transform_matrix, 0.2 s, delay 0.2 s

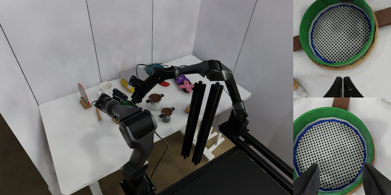R 358 121 103, 37 47 -80, 77 -64 -1, 43. L 291 243 120, 41 -37 -83, -87 -43 -24, 0. Camera -393 497 848, 64 -40 -66, -53 -85 0
right matrix: 0.517 0.770 0.373 0.358 0.611 -0.638 0.469 0.121 0.599 -0.015 -0.800 0.103; gripper: 0.043
left matrix: 0.272 -0.870 0.411 0.291 -0.823 -0.431 -0.369 0.243 0.499 -0.238 -0.833 0.120; gripper: 0.000

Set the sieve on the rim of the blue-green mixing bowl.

right matrix: 0.614 0.649 0.450 0.297 0.509 -0.760 0.404 0.103 0.604 -0.019 -0.797 0.095; gripper: 0.047
left matrix: 0.300 -0.733 0.610 0.290 -0.830 -0.516 -0.212 0.280 0.470 -0.443 -0.763 0.152
